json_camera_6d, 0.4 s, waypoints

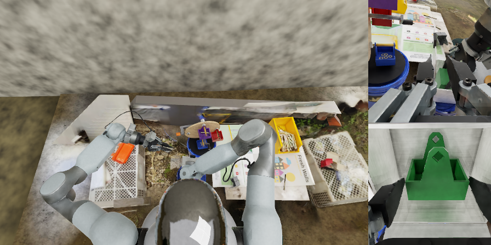R 42 309 1189, 4 24 97, -99 -10 6, 72. L -73 141 1068, 93 31 20, -12 77 -62, 16. Camera 1267, -2 -44 -90
{"right": {"position": [0.042, 0.309, 1.189], "rotation": [-0.108, 0.965, -0.237, -0.993, -0.096, 0.065], "gripper": 0.072}, "left": {"position": [-0.073, 0.141, 1.068], "rotation": [0.352, -0.552, -0.756, -0.125, 0.773, -0.622], "gripper": 0.016}}

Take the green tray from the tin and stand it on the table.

{"right": {"position": [0.042, 0.309, 1.189], "rotation": [-0.110, 0.965, -0.238, -0.993, -0.097, 0.065], "gripper": 0.064}, "left": {"position": [-0.073, 0.141, 1.068], "rotation": [0.352, -0.552, -0.756, -0.124, 0.773, -0.622], "gripper": 0.017}}
